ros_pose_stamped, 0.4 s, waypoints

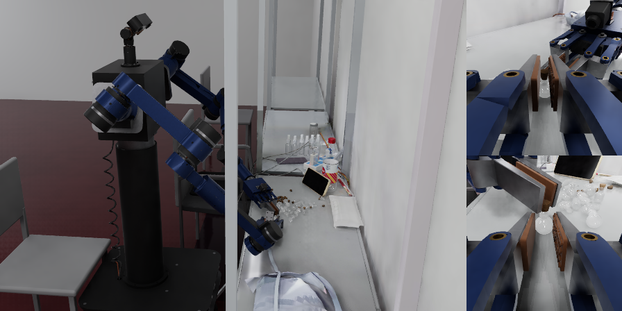R 495 -137 14, 18 96 -21, 98 -19 1, 16. L 493 -116 40, 52 -82 -23, -84 -54 0, 8. Camera 513 -1776 858, -10 93 -34, 99 10 0
right_pose: {position: {x: 0.4951, y: -0.1365, z: 0.0142}, orientation: {x: -0.599, y: -0.497, z: -0.485, w: 0.398}}
right_gripper: {position: 0.0163}
left_pose: {position: {x: 0.4929, y: -0.1156, z: 0.0397}, orientation: {x: 0.687, y: -0.379, z: 0.544, w: 0.298}}
left_gripper: {position: 0.0075}

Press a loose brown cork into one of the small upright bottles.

right_pose: {position: {x: 0.4931, y: -0.1353, z: 0.0141}, orientation: {x: -0.599, y: -0.501, z: -0.483, w: 0.397}}
right_gripper: {position: 0.0115}
left_pose: {position: {x: 0.4897, y: -0.1145, z: 0.0367}, orientation: {x: 0.665, y: -0.369, z: 0.570, w: 0.310}}
left_gripper: {position: 0.0027}
